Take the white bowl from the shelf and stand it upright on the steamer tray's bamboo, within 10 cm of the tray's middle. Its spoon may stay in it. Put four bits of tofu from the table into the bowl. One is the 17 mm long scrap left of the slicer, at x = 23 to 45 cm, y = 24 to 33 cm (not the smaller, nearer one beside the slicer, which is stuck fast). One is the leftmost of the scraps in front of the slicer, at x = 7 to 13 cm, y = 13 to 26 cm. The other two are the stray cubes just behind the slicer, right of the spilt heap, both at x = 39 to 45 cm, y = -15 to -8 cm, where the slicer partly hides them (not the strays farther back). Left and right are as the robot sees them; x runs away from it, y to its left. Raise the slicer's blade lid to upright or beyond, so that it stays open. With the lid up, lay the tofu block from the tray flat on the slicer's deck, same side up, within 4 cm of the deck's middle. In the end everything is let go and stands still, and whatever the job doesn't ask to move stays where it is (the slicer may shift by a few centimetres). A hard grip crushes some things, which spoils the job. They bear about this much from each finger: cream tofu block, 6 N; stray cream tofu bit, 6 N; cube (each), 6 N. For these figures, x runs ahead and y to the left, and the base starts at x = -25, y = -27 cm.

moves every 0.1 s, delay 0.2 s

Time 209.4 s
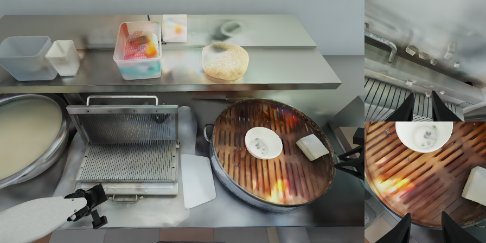C556 R626637305465586536572501569035e676527202 L415698293488593536412506454020e361575219 E500555

L487507495
L489506495500502501500
L490505495
L491505495500502501500
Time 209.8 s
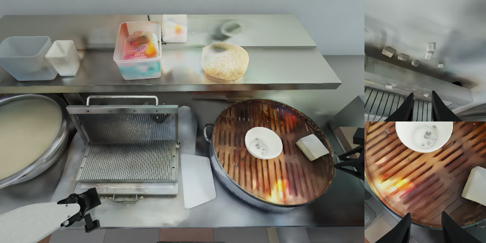C556 R626637305465586536572501569035e676527202 L409700292487591538410506457020e360573218 E500555

L492505495
L491505495500502502500
L492505495
L495504495
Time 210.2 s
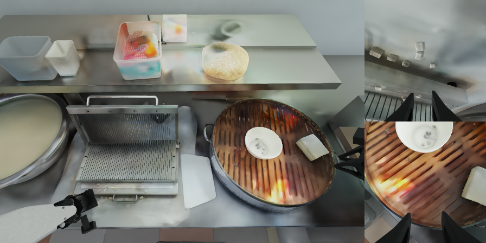C556 R626637305465586536572501569035e676527202 L406701291487591539409505459020e360573217 E500555

L498502496
L499501497
L499501497
L500501497
